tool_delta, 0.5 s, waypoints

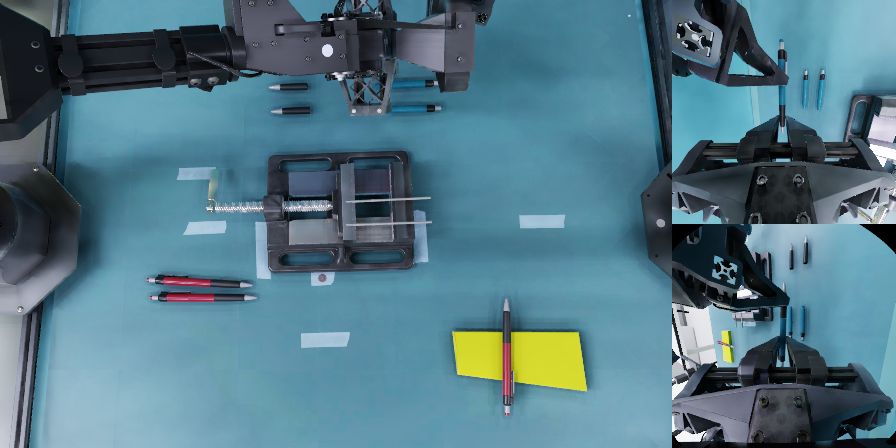R 96 658 383, -32 81 -48, -1 51 86, 9. L 31 663 373, 23 84 49, 2 50 -87, 8. Camera 782, -4 98 22, 100 4 0

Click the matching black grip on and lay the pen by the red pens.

R501498500500500499491 L491502495500500501492
